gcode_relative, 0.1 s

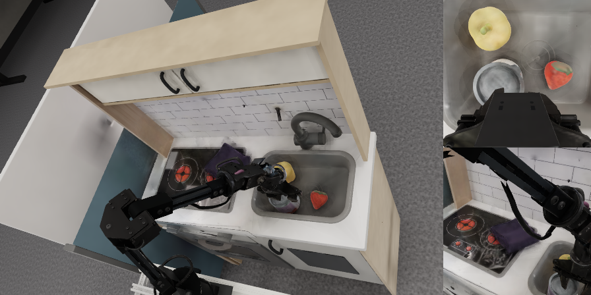R 259 -181 17, 14 0 -99, -2 -100 -1, 28. Camera -29 -501 767, 42 53 -74, 22 -85 -48

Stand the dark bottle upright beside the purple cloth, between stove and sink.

G91 G1 X-5.5 Y17.3 Z4.1 A0.0 B0.5 C0.4 S29.5
